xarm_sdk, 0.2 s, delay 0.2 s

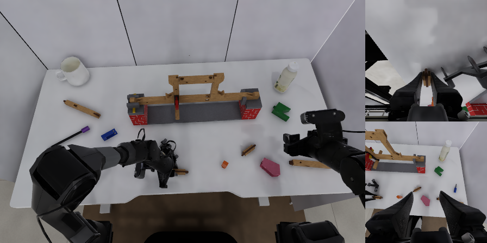R 236 -273 257, 62 9 -78, 14 -99 0, 60. L 202 71 18, -2 -34 -94, 100 -6 0, 18. Camera -5 23 834, 44 2 -90, 1 -100 -2
right.set_servo_cartesian([235.9, -272.7, 257.1, -179.7, -38.6, 7.7])
right.set_gripper_position(507)
left.set_servo_cartesian([201.7, 71.1, 17.8, -179.7, 20.1, 86.7])
left.set_gripper_position(157)

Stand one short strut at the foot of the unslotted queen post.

right.set_servo_cartesian([235.9, -272.9, 257.1, -179.8, -38.6, 7.8])
right.set_gripper_position(508)
left.set_servo_cartesian([202.6, 69.6, 30.2, -179.6, 20.2, 86.9])
left.set_gripper_position(0)
